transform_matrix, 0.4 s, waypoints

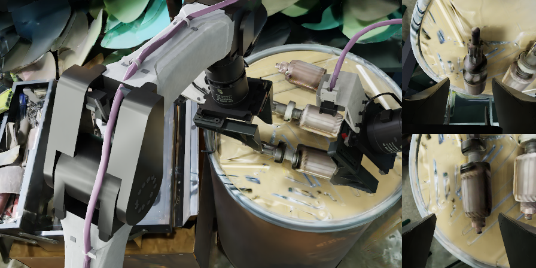R 314 -145 88, 22 64 -74, 93 -36 -3, 77. L 365 -16 84, -7 -13 -99, 94 -33 -3, 54. Camera -1 7 697, 51 11 -86, 5 -99 -9
right matrix: 0.283 0.933 0.222 0.314 0.680 -0.358 0.640 -0.145 0.677 -0.030 -0.736 0.088; gripper: 0.077
left matrix: 0.322 0.944 -0.075 0.365 0.936 -0.329 -0.125 -0.016 -0.143 -0.030 -0.989 0.084; gripper: 0.054

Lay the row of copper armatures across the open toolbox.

right matrix: 0.230 0.952 0.205 0.316 0.675 -0.307 0.671 -0.135 0.701 -0.016 -0.713 0.085; gripper: 0.076
left matrix: 0.297 0.953 -0.060 0.374 0.940 -0.303 -0.156 -0.031 -0.167 -0.010 -0.986 0.082; gripper: 0.053
